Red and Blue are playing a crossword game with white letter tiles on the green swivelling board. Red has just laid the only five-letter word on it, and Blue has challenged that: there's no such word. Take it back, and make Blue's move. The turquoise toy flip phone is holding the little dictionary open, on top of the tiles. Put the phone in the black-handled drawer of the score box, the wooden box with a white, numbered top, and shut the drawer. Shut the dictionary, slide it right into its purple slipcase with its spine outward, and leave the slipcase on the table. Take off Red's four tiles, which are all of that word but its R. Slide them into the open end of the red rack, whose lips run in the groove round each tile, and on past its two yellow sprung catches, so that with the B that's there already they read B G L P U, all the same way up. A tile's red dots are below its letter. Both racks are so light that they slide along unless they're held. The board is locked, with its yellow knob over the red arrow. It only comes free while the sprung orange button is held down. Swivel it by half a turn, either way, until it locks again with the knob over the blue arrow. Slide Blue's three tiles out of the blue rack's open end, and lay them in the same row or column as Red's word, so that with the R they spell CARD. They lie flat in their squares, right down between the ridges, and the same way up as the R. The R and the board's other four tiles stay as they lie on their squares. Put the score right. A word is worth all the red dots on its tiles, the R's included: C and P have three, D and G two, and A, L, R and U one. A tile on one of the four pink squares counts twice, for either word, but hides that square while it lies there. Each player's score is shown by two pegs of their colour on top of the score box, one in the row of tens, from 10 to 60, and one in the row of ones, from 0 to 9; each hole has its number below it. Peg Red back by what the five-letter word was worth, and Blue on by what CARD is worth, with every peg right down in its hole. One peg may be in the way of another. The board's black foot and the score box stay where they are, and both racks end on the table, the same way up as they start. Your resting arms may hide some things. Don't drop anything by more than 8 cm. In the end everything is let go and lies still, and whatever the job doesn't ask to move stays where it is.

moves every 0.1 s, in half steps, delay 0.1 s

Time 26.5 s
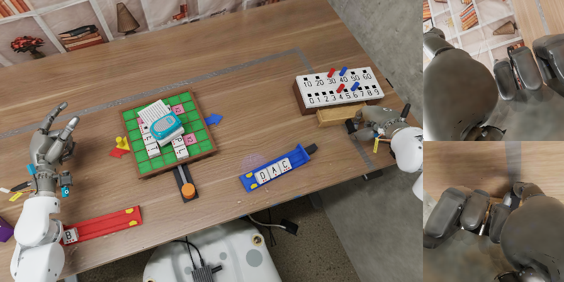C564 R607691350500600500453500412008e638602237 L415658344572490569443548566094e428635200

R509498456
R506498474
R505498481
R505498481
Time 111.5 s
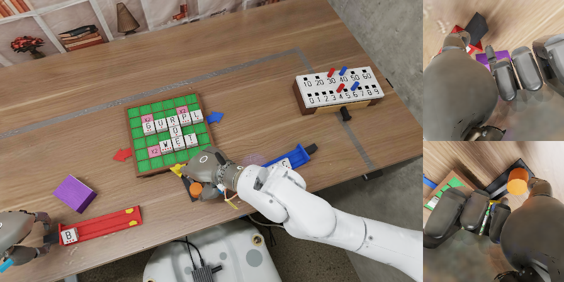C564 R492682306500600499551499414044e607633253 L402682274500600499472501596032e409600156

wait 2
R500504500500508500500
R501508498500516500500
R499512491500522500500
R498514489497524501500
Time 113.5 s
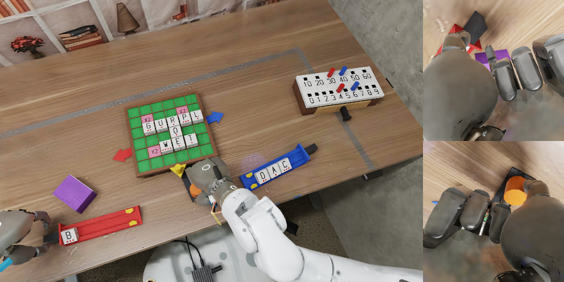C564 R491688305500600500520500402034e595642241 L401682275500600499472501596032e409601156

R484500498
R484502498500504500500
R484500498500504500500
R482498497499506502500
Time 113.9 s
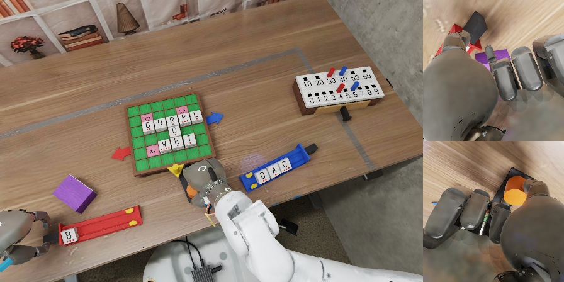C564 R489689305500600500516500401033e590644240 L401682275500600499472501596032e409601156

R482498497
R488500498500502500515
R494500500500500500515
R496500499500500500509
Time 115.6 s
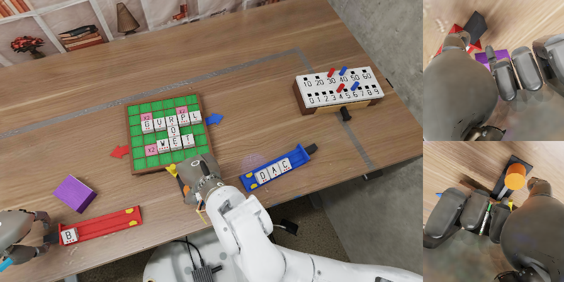C564 R486677304501600498515498401044e584645244 L401682275500600499472501596032e409601156

R461452562503496503500
R464478572e453496538
R462486571502498501500e455494534
R462494571
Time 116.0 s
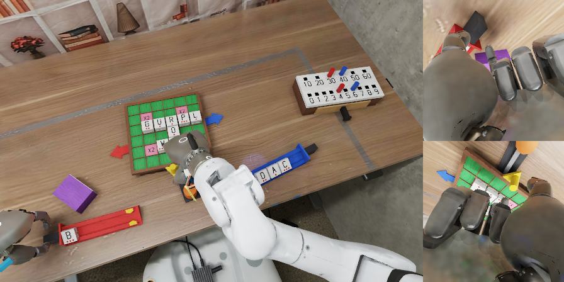C564 R479668314500600499519499402044e577644252 L401682275500600499472501596032e409601156

R465498574503498499500
R479496550
R477496549
R466498555500498500500
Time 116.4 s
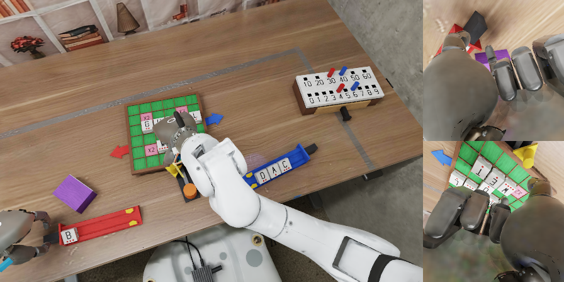C564 R472668325500600499520499402044e570642259 L401682275500600499472501596032e409601156

R461496568
R475494553
R474500550502498501500
R465508557
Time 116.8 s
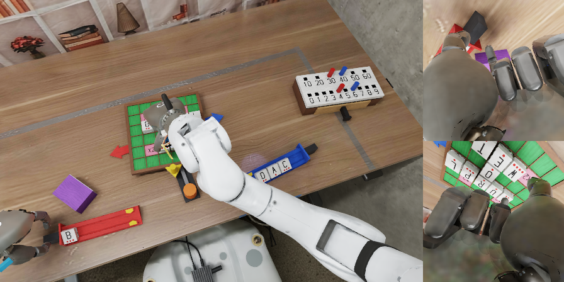C564 R466668334500600499521499402044e563639265 L401682275500600499472501596032e409601156

R470506559
R474512550
R478518539
R484522530e486486520
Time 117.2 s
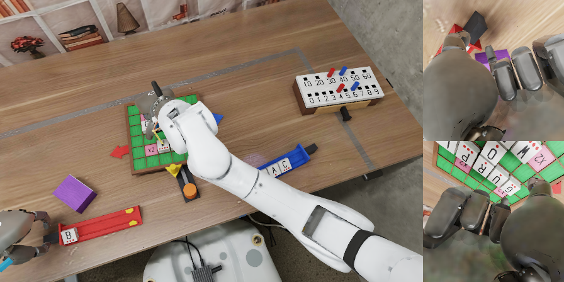C564 R459671344499600499522500403044e558636270 L401682275500600499472501596032e409601156

R490512520e496490516
R493510517
R492514514
R491514512
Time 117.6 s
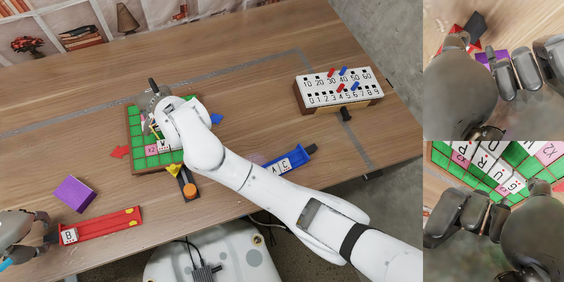C564 R457673348499600499522500402044e556634272 L401682275500600499472501596032e409601156

R492512510
R492510510
R493510508
R493510508
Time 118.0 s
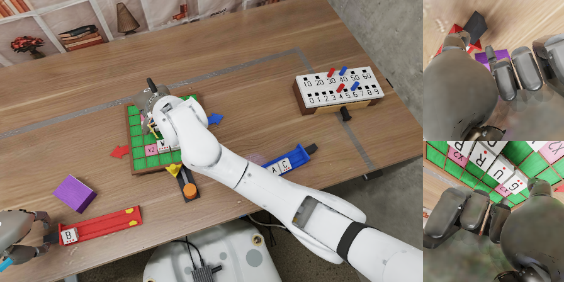C564 R456676350500600499522499402044e554633273 L401682275500600499472501596032e409601156

R493508506
R497504503
hold
hold
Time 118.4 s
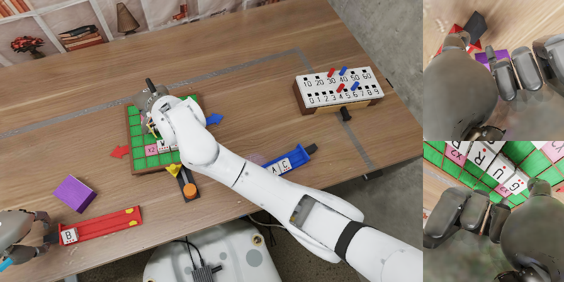C564 R455677351500600499522499402044e553632273 L401682275500600499472501596032e409601156

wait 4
R502512501 L503514499500498500500
R503526499500498500500 L504526495
R504536500 L504532495
R504536501 L500532500
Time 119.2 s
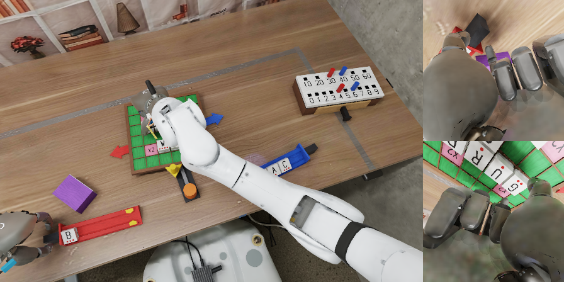C564 R454680350499600500523500403044e553633272 L402685274500600500472501596032e409602156

R503522503 L499530504
R503510499 L499530504
R503502499500500500477 L499518504500498500477
R502502501500500500477 L499508502500498500477
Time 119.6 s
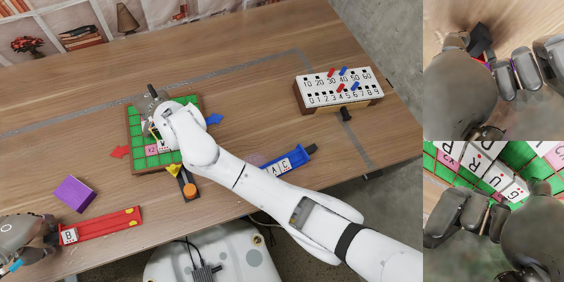C564 R454683351500600500523500403038e553633272 L402690275500600499471501596026e409603158

R502502501500500500491 L500502500500500500491
R504504500500500500495
R502502501500500500495
R502502501500502500495
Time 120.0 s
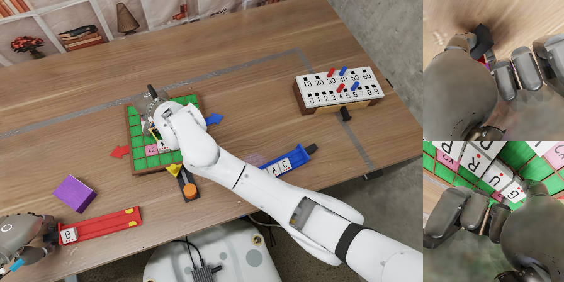C564 R454683351499600500523500403030e553633272 L401690275501600500471501596015e409604158

R501496503500502500505 L501500496500492500500
R500488504 L504500491500484500500
R499472504 L507500488500482500500
R497458507 L507500488501482498500
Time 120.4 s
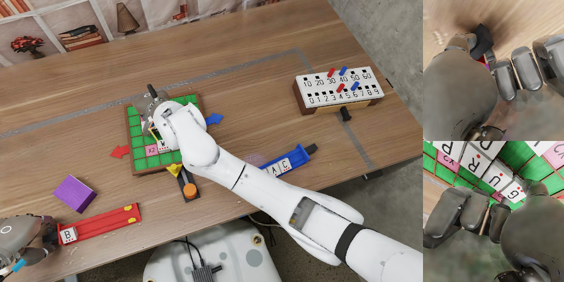C564 R455682351500600499523499403030e553633272 L401690274500600500464500593015e411605155

R494440493506498502500 L507500488501480498500
R498430478509496504500 L507500488500480500500
R497452447515492506500 L507500492500488500500
R499480426518488509500 L506500496
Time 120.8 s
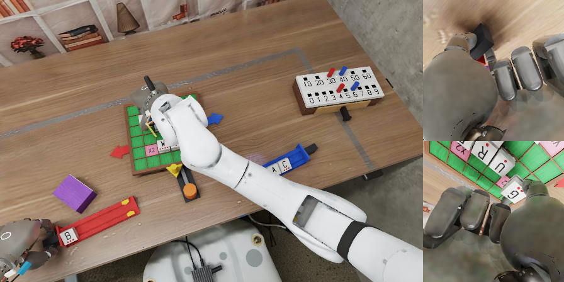C564 R455671349499600504524504403030e556634272 L402691272500600500453500588015e415607151

R502500413516486508500
R504506412517488507500
R502506413519488507500
R501508410516488508500
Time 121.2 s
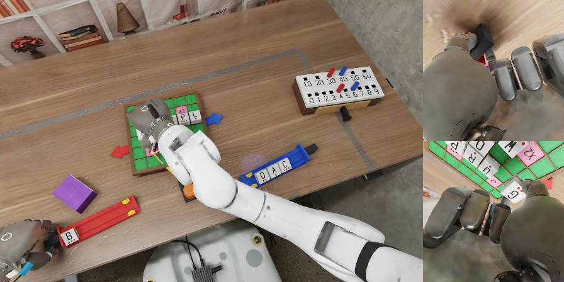C564 R456669335493598517530519407030e565640263 L403691272500600500452500588015e416607150

R503510411516488508500
R500508412516488508500
R499510414517488507500
R501510415517488507500
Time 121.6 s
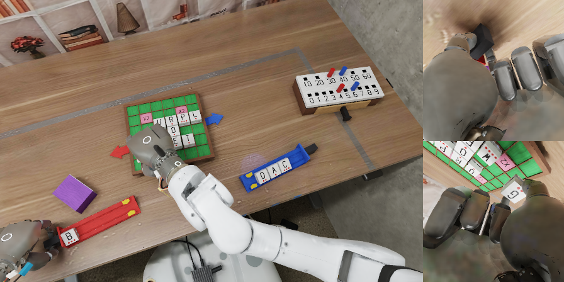C564 R457670320486595529536533412030e575644252 L403691272500600500452500588015e416607150

R502512413516488508500
R502514417514488508500
R504528422513490505500
R506536434511492504500
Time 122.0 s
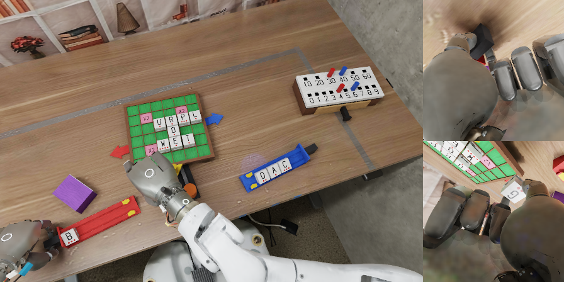C564 R457672306479589540540545420030e583645243 L403691272500600500452500588015e416607150

R504536450506494502500
R503536469
R500532483
R498534484
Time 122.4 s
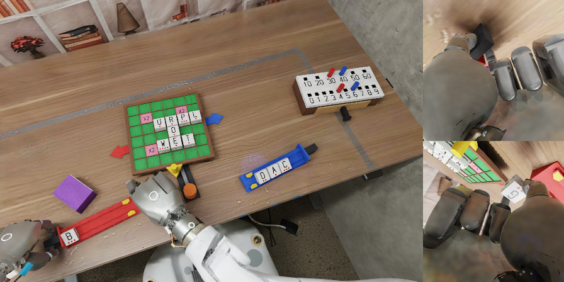C564 R458678299476587543541549423030e586645238 L403691272500600500452500588015e416607150

R496518488
R495514492
R496512494
R497516492502500501500
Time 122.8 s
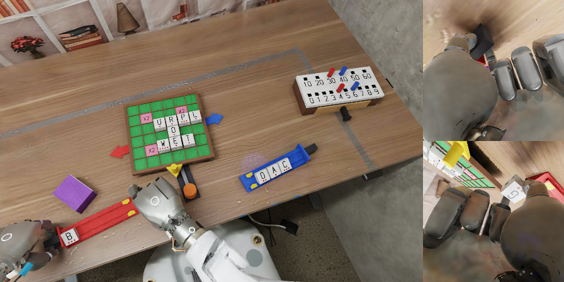C564 R458682297476587543542549423030e586645237 L403691272500600500452500588015e416607150

R494514493
R495514492
R494512493
R496510494
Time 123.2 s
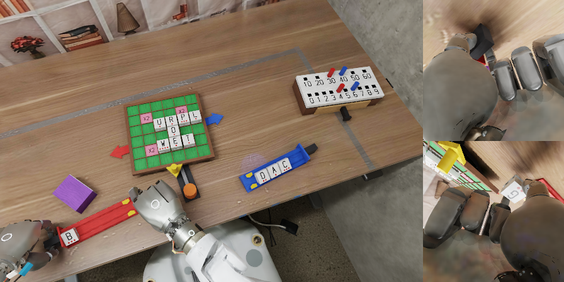C564 R458686297476587544541550424030e585646236 L403691272500600500452500588015e416607150

R496504494
R497500497
R495496496
R495496496
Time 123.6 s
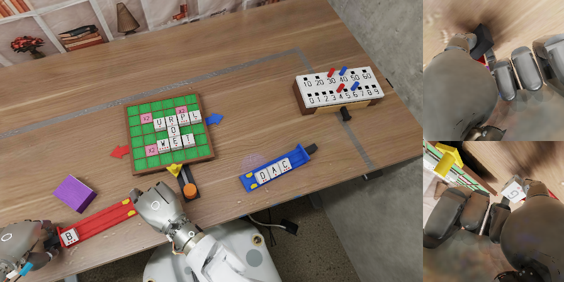C564 R458687296476587544542550424030e585646235 L403691272500600500452500588015e416607150

R497496497
R497496497
R497496497
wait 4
R492506499498502499500
R484510498495504496500
R486514499498504495500
